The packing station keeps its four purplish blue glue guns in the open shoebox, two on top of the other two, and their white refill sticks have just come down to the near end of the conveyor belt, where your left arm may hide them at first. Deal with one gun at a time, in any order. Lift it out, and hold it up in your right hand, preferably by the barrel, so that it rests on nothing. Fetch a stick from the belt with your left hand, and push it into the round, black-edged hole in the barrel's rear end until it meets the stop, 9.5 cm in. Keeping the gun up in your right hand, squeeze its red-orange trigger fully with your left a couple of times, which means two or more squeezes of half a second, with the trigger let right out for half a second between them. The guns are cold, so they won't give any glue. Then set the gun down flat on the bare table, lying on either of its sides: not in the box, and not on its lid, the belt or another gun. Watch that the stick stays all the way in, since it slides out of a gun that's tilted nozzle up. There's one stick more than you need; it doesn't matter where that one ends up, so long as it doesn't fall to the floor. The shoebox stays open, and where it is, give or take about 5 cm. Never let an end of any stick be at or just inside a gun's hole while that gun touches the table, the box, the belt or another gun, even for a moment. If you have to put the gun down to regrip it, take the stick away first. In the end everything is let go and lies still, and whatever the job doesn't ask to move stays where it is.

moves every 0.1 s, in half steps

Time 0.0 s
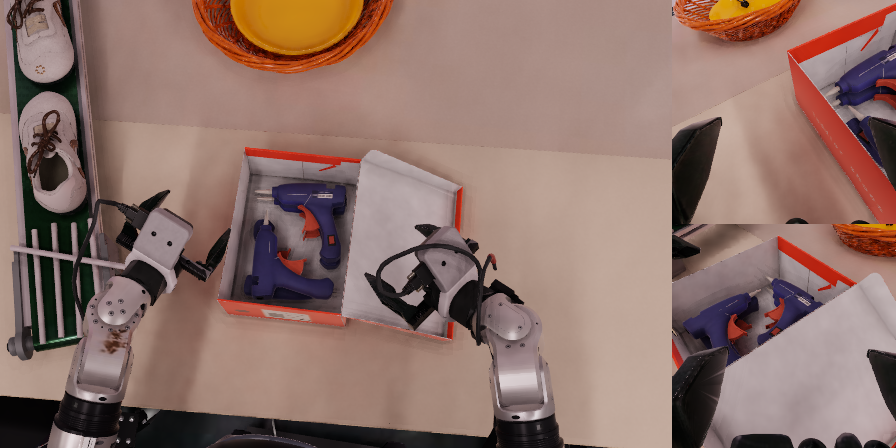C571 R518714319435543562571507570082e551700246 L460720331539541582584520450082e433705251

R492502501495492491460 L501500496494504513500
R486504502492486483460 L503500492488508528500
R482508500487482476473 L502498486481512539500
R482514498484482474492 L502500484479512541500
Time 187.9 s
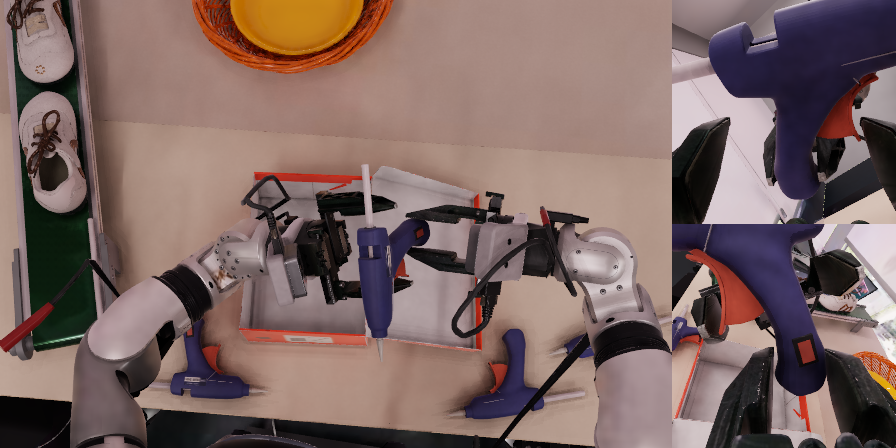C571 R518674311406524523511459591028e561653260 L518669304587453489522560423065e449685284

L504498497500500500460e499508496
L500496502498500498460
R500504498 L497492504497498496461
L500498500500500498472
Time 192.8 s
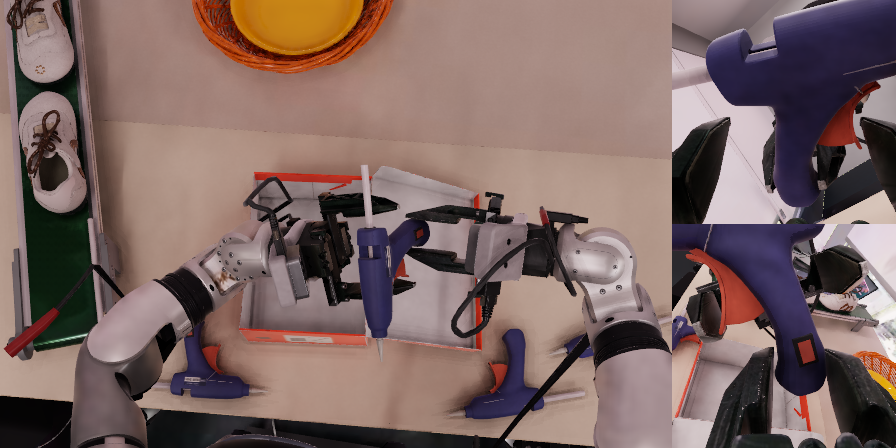C571 R518674311406524522511459591028e561653260 L519668304587452489523559423072e449686283

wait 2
L480514503
L458526505
L435534511
L427536512
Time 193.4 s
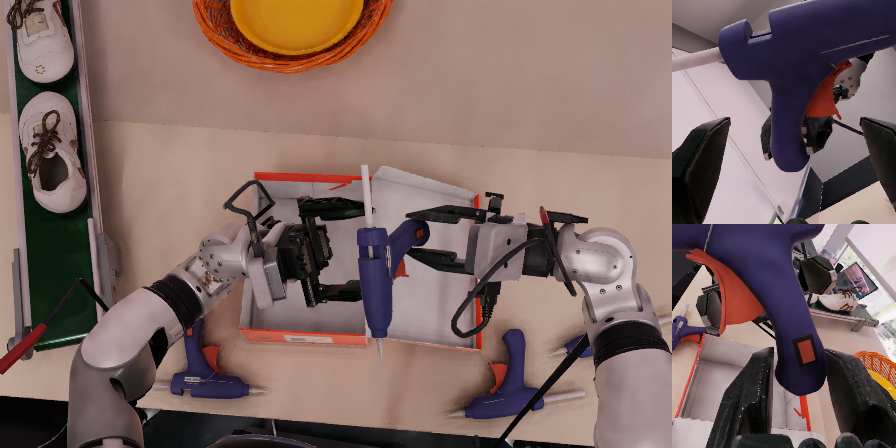C571 R518674311406524522511459591028e562653260 L511673305587453488522559423072e447688281

L441528510
R524510501492514499490 L467514506
R549522504485528496490 L486504504
R567534503479538493490 L494502503
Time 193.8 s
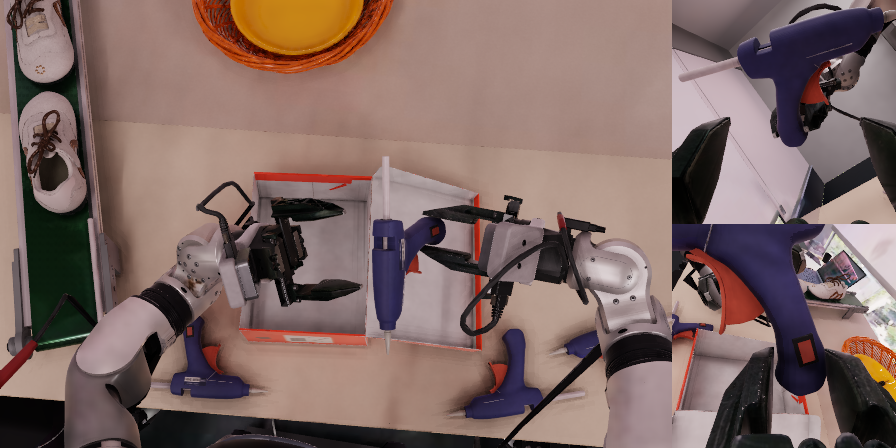C571 R523675312409526532521463590028e563652256 L506675306587451488523559423072e445690280

R568544499477540491490 L496504503
R570546499477540491490 L496504503
R568548499477540491490 L498504502
R569550501477538491490 Le499510492
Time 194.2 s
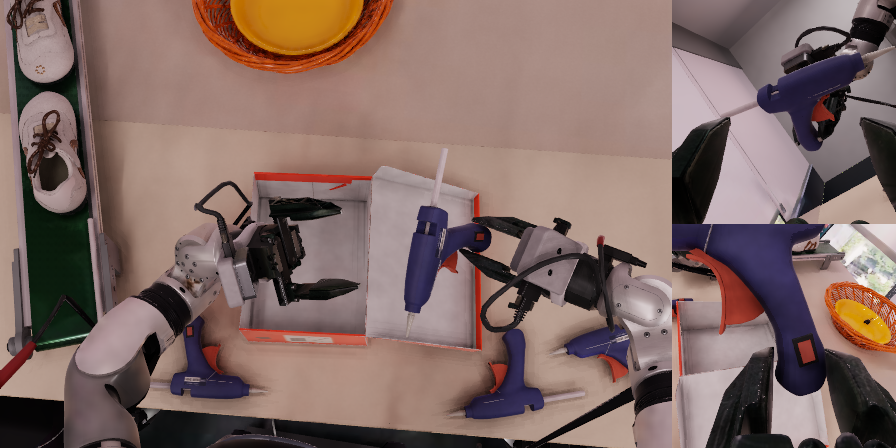C571 R535681313420534550542472586028e566650249 L505676306587451489523559423072e445690280

R568552499475540491490 Le501512492
R568554499475540491490
R570554497475540491490 L503498496
R568556497477538491490 L503498496
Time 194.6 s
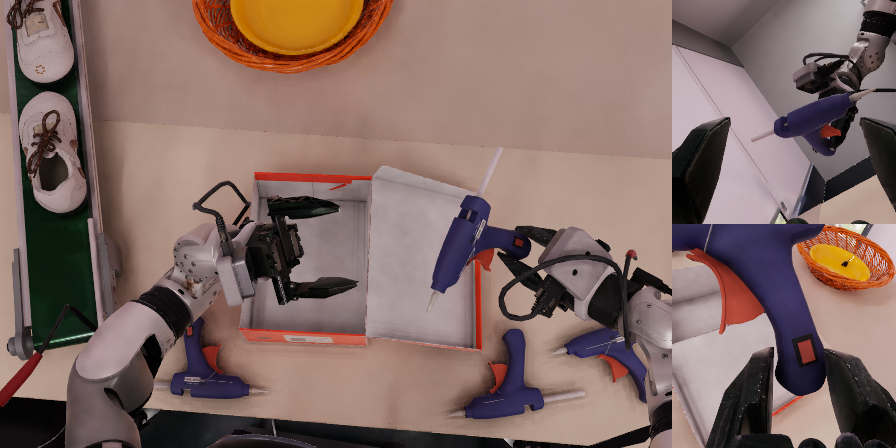C571 R548689314436545562561481577028e567650245 L505676306587451490524559423072e445691279

R568554497477540491490 L501498496
R566556497477540491490
R566558495475540491490
R564558494475540491490
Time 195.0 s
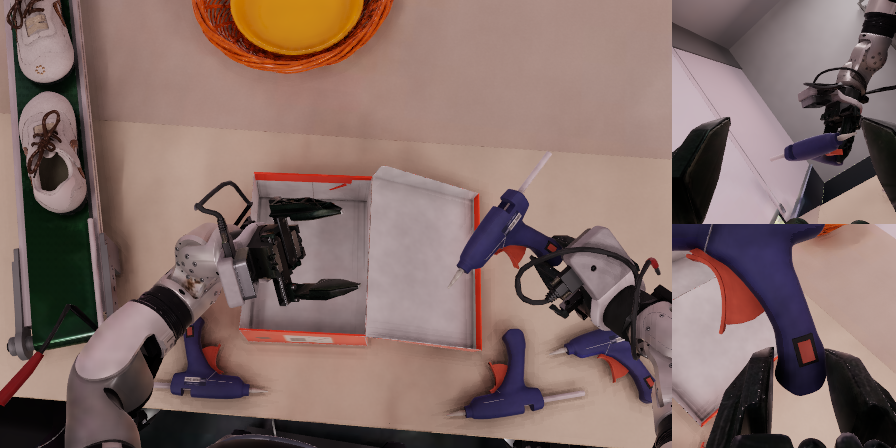C571 R559697314454556569577486562028e568650244 L506675306587452489523559423072e445691279

R566560493475542491490
R562560494475542493490
R558558494477542493490
R556558493477542491490e501512508
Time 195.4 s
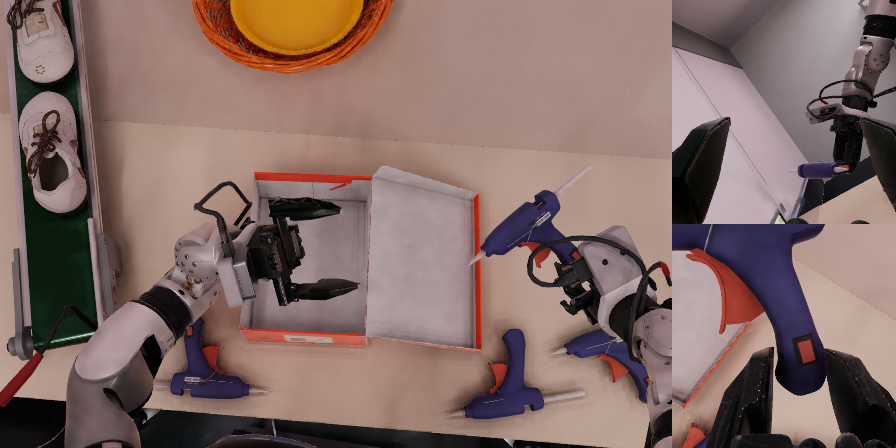C571 R569706314475567570590489543028e568650245 L506676306587452489523559423072e445691279

R556558493477544491490
R548552496477542491490
R542546500479540493490
R535552493479542491490
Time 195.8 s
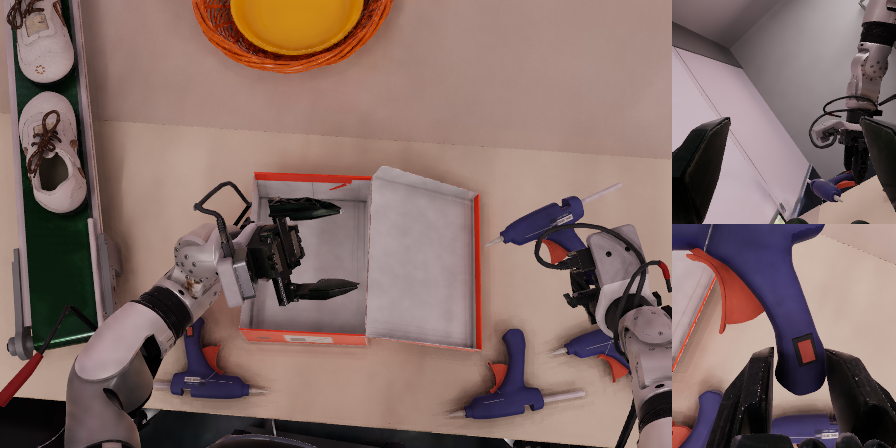C571 R575714314492576565596489524028e567652248 L506676306587452489523559423072e445691279

R525556491479542491490
R515556490479542491490
R507558489477542493490
R507554489477542493490
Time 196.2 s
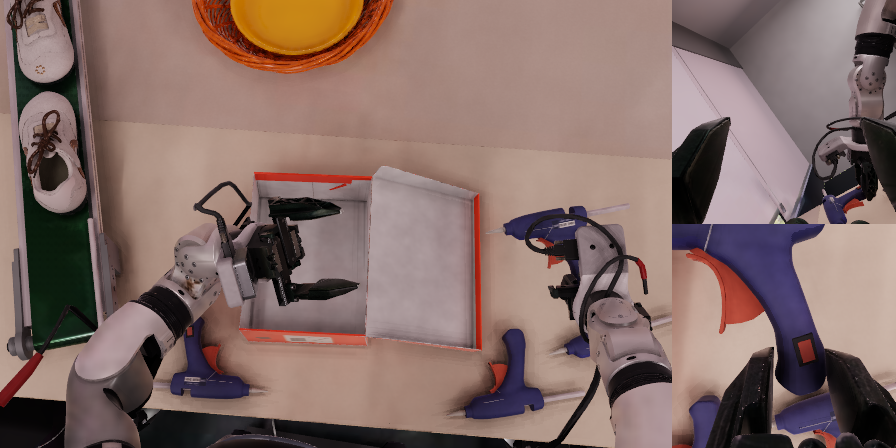C571 R577725313513584553599485499028e565656255 L506676306587452489523559423072e445691279

R511548489477544491490e493546523 Le503508494
R509540491479544491490 Le503510494
R504528501483542490490
R503518510485540490490
